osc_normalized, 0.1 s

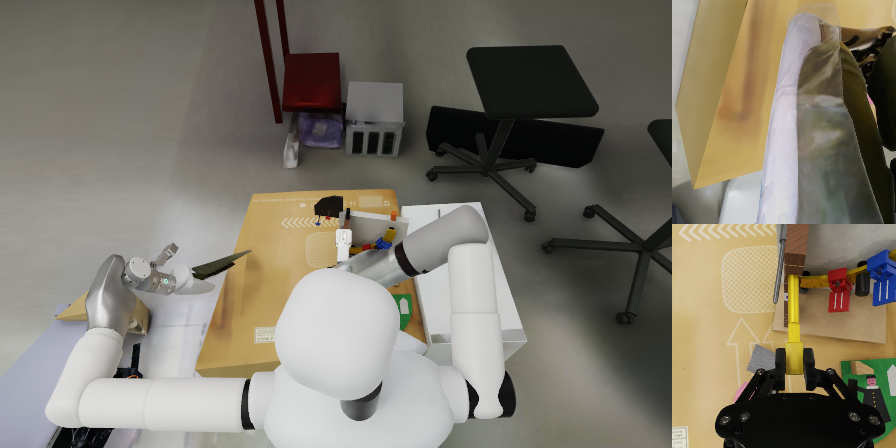R 420 2 178, 68 -5 -73, -8 -100 0, 16. L 384 417 113, 19 -48 -86, 19 -84 51, 70. Camera -160 33 1250, 56 -1 -83, -4 -100 -1

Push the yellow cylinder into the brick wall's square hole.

[0.020, -0.002, 0.001, 0.000, 0.000, 0.000, 1.00, 0.000, 0.000, 0.000, 0.000, 0.000, 0.000, -1.00]
